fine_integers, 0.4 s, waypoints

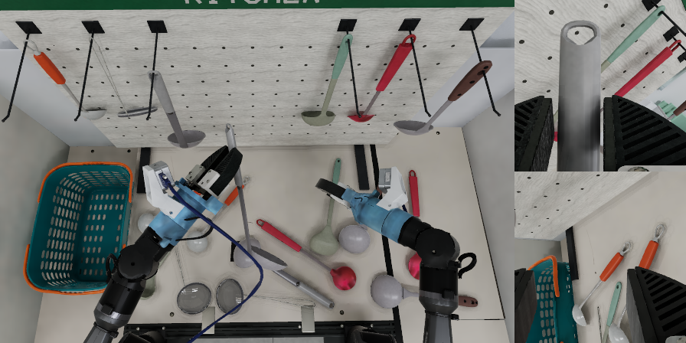R 344 -163 314, 59 62 -53, -13 -57 -81, 46. L 375 42 452, 77 -63 5, -45 -49 75, 24. Camera 148 4 1021, 32 -2 -95, -2 -100 1
34389,-16349,31356,-21354,4903,-6207,4577,37461,4229,45207,16574,1338,12671,2384

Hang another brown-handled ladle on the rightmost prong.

37592,-25015,23294,-24939,6935,-6856,4700,36502,9693,45989,17822,578,18462,0
